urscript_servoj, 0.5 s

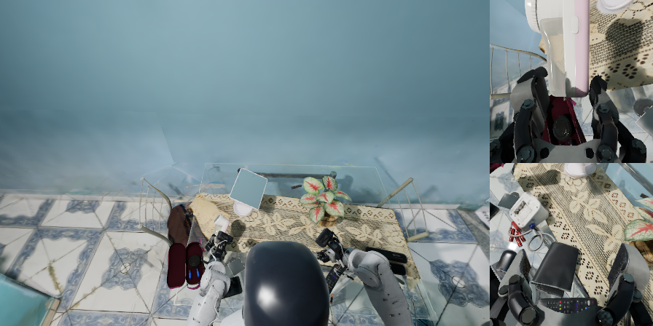R joints -94 -39 109 -130 -26 -25 58, 401 -233 269, 62 58 -52, 72 -68 11, 103. L joints 91 -78 -72 -119 114 0 -49, 475 210 159, 91 8 -41, -17 -83 -53, 49. Camera -49 47 1281, 68 1 -74, -1 -100 -3
servoj([-1.6389, -0.6887, 1.8983, -2.2682, -0.4488, -0.4388, 1.0142]) # right
rq_move(35) # right
servoj([1.5809, -1.3647, -1.2544, -2.0803, 1.9905, 0.0069, -0.8525]) # left
rq_move(152) # left

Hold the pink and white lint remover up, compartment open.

servoj([-0.9069, -0.7952, 1.1556, -2.1124, -0.4831, -0.3488, 1.2686]) # right
rq_move(62) # right
servoj([1.6328, -1.0499, -1.1472, -2.0211, 2.2587, 0.0491, -0.3915]) # left
rq_move(242) # left
